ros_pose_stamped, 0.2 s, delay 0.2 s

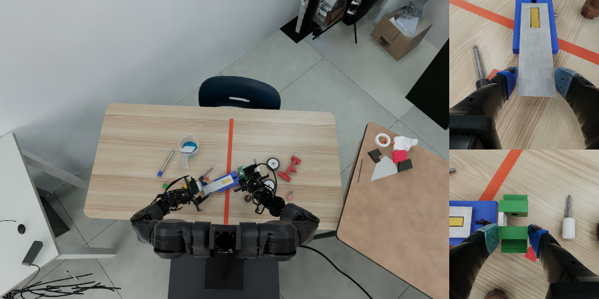R 300 -84 63, 63 31 -71, 43 -90 -1, 30. L 237 87 45, 37 -79 -49, -91 -42 -1, 40. Camera -41 -6 1324, 35 1 -94, 2 -100 -1
right_pose: {position: {x: 0.3001, y: -0.0844, z: 0.0627}, orientation: {x: -0.902, y: -0.205, z: -0.370, w: 0.087}}
right_gripper: {position: 0.0297}
left_pose: {position: {x: 0.2372, y: 0.0873, z: 0.0448}, orientation: {x: 0.727, y: -0.466, z: 0.429, w: 0.267}}
left_gripper: {position: 0.0397}

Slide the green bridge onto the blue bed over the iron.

right_pose: {position: {x: 0.2991, y: -0.0823, z: 0.0630}, orientation: {x: -0.904, y: -0.198, z: -0.370, w: 0.085}}
right_gripper: {position: 0.0000}
left_pose: {position: {x: 0.2372, y: 0.0873, z: 0.0448}, orientation: {x: 0.727, y: -0.465, z: 0.429, w: 0.267}}
left_gripper: {position: 0.0000}
